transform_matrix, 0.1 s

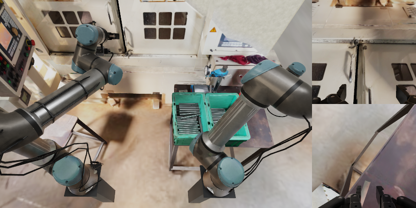R 487 -714 36, 3 9 -100, -54 84 6, 30. L 639 240 397, 78 0 -63, 0 100 1, 87. Camera -192 -21 1044, 54 0 -84, 1 -100 1
right matrix: -0.841 -0.540 0.027 0.487 -0.536 0.839 0.092 -0.714 -0.072 0.063 -0.995 0.036; gripper: 0.030
left matrix: -0.627 0.000 0.779 0.639 0.006 1.000 0.005 0.240 -0.779 0.008 -0.627 0.397; gripper: 0.087

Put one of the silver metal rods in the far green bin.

right matrix: -0.830 -0.557 0.032 0.492 -0.551 0.828 0.100 -0.714 -0.082 0.065 -0.994 0.034; gripper: 0.029
left matrix: -0.628 0.000 0.778 0.639 0.006 1.000 0.005 0.240 -0.778 0.008 -0.628 0.397
